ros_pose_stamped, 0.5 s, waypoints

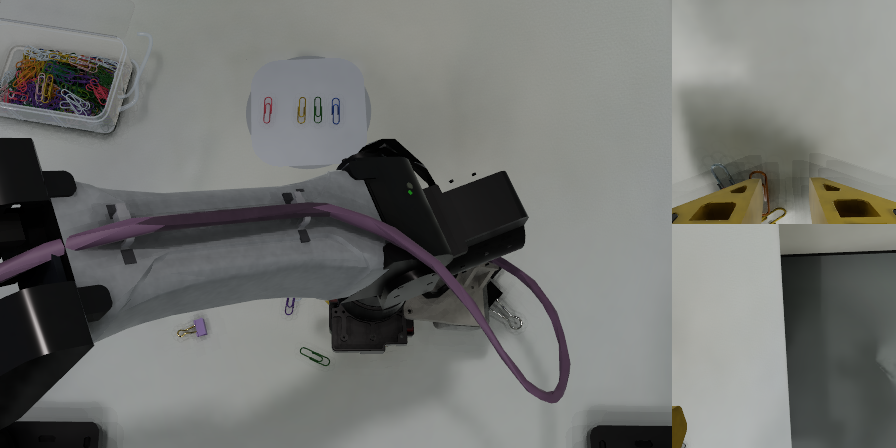R 277 -359 314, 46 -1 -89, 1 -100 1, 94. L 136 -19 18, 0 3 -100, -100 -2 0, 20. Camera -3 -3 695, 31 2 -95, 1 -100 -1
right_pose: {position: {x: 0.2768, y: -0.3586, z: 0.3144}, orientation: {x: 0.972, y: 0.004, z: 0.237, w: 0.004}}
right_gripper: {position: 0.0942}
left_pose: {position: {x: 0.1361, y: -0.0195, z: 0.0185}, orientation: {x: -0.715, y: 0.699, z: 0.013, w: 0.011}}
left_gripper: {position: 0.0203}

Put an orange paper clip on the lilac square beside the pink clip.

right_pose: {position: {x: 0.2767, y: -0.3584, z: 0.3144}, orientation: {x: 0.972, y: 0.004, z: 0.237, w: 0.004}}
right_gripper: {position: 0.0944}
left_pose: {position: {x: 0.1404, y: -0.0230, z: 0.0317}, orientation: {x: -0.714, y: 0.700, z: 0.006, w: 0.002}}
left_gripper: {position: 0.0207}
